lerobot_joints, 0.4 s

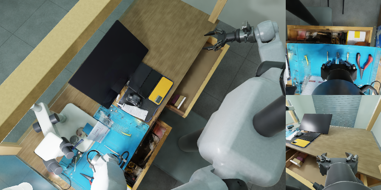R joints 82 -74 -86 116 5 -29 -78, 292 -453 85, 75 31 -58, 37 -93 -1, 89. L joints 107 54 -21 -112 32 -16 7, 355 383 13, 4 0 -100, -7 100 0, 16. Camera 248 258 1059, 16 -24 -96, -83 -55 0
{"right_j1.pos": 82.4, "right_j2.pos": -74.3, "right_j3.pos": -85.8, "right_j4.pos": 115.5, "right_j5.pos": 4.9, "right_j6.pos": -28.9, "right_j7.pos": -77.8, "right_grip.pos": 100, "left_j1.pos": 106.6, "left_j2.pos": 54.5, "left_j3.pos": -20.8, "left_j4.pos": -111.6, "left_j5.pos": 32.4, "left_j6.pos": -16.2, "left_j7.pos": 7.3, "left_grip.pos": 18}

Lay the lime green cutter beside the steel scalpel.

{"right_j1.pos": 82.4, "right_j2.pos": -74.3, "right_j3.pos": -85.8, "right_j4.pos": 115.5, "right_j5.pos": 4.9, "right_j6.pos": -28.9, "right_j7.pos": -77.8, "right_grip.pos": 100, "left_j1.pos": 104.9, "left_j2.pos": 56.0, "left_j3.pos": -21.6, "left_j4.pos": -112.7, "left_j5.pos": 29.2, "left_j6.pos": -17.7, "left_j7.pos": 8.5, "left_grip.pos": 22}
